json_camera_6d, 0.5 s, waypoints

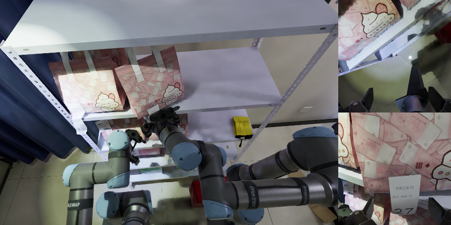R -61 18 789, -37 -36 86, 89 -40 22, 88. L -216 224 940, -12 41 90, 85 51 -12, 88. Camera 2126, -4 -55 -83
{"right": {"position": [-0.061, 0.018, 0.789], "rotation": [-0.260, -0.845, -0.467, 0.892, -0.396, 0.219], "gripper": 0.088}, "left": {"position": [-0.216, 0.224, 0.940], "rotation": [0.511, -0.756, 0.409, 0.852, 0.510, -0.121], "gripper": 0.088}}

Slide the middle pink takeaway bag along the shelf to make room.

{"right": {"position": [-0.067, 0.007, 0.795], "rotation": [-0.258, -0.849, -0.460, 0.892, -0.393, 0.224], "gripper": 0.088}, "left": {"position": [-0.197, 0.240, 0.968], "rotation": [0.540, -0.736, 0.408, 0.832, 0.538, -0.133], "gripper": 0.088}}
